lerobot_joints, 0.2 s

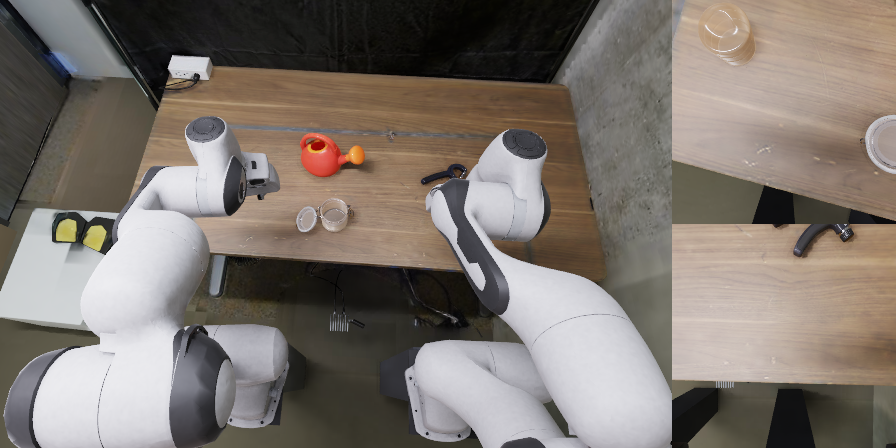R joints 1 -38 -1 -158 1 120 45, 333 -245 308, 0 2 -100, 0 -100 -2, 78. L joints 5 -26 0 -157 0 132 37, 369 283 257, 1 0 -100, 23 -97 0, 78. Camera -35 25 1100, 38 2 -92, 6 -100 0
{"right_j1.pos": 1.0, "right_j2.pos": -38.0, "right_j3.pos": -0.9, "right_j4.pos": -157.7, "right_j5.pos": 0.8, "right_j6.pos": 119.7, "right_j7.pos": 44.7, "right_grip.pos": 100, "left_j1.pos": 5.3, "left_j2.pos": -25.7, "left_j3.pos": 0.1, "left_j4.pos": -156.8, "left_j5.pos": 0.1, "left_j6.pos": 131.6, "left_j7.pos": 36.8, "left_grip.pos": 100}

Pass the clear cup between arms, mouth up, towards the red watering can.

{"right_j1.pos": 1.0, "right_j2.pos": -38.0, "right_j3.pos": -0.9, "right_j4.pos": -157.7, "right_j5.pos": 0.8, "right_j6.pos": 119.7, "right_j7.pos": 44.7, "right_grip.pos": 100, "left_j1.pos": 8.3, "left_j2.pos": -13.5, "left_j3.pos": 0.5, "left_j4.pos": -151.2, "left_j5.pos": 0.4, "left_j6.pos": 137.2, "left_j7.pos": 29.9, "left_grip.pos": 100}
